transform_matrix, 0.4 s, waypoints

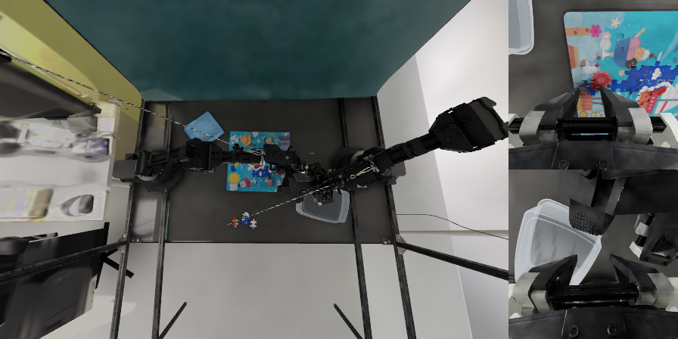R -83 -237 104, 2 -1 -100, 96 28 1, 51. L -3 -134 31, 1 -3 -100, 4 100 -2, 33. Camera -156 -10 807, 20 2 -98, 0 -100 -2
right matrix: -0.278 0.960 0.016 -0.083 0.960 0.278 -0.012 -0.237 -0.016 0.012 -1.000 0.104; gripper: 0.051
left matrix: -0.999 0.041 0.008 -0.003 0.041 0.999 -0.025 -0.134 -0.009 -0.025 -1.000 0.031; gripper: 0.033

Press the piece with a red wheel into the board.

right matrix: -0.278 0.960 0.016 -0.083 0.960 0.278 -0.013 -0.237 -0.017 0.012 -1.000 0.104; gripper: 0.052
left matrix: -0.999 0.042 0.008 0.000 0.042 0.999 -0.010 -0.134 -0.008 -0.009 -1.000 0.020; gripper: 0.025
